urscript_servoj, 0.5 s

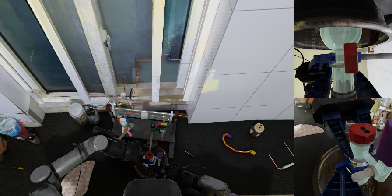R joints -10 -64 56 -121 20 0 -38, 275 -35 98, 44 82 -37, 88 -48 0, 0. L joints -46 52 -56 -93 122 49 -7, 321 -20 128, -12 -86 -50, 99 -14 0, 34. Camera 45 -24 1316, 45 1 -89, -1 -100 -2
servoj([-0.1686, -1.1137, 0.9697, -2.1193, 0.3473, -0.0004, -0.6671]) # right
rq_move(255) # right
servoj([-0.8010, 0.9028, -0.9823, -1.6235, 2.1361, 0.8503, -0.1292]) # left
rq_move(170) # left

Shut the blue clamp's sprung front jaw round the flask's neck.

servoj([-0.1548, -1.0677, 0.9756, -2.1434, 0.3588, 0.0804, -0.6761]) # right
servoj([-0.8005, 0.9027, -0.9823, -1.6233, 2.1364, 0.8500, -0.1283]) # left
rq_move(255) # left
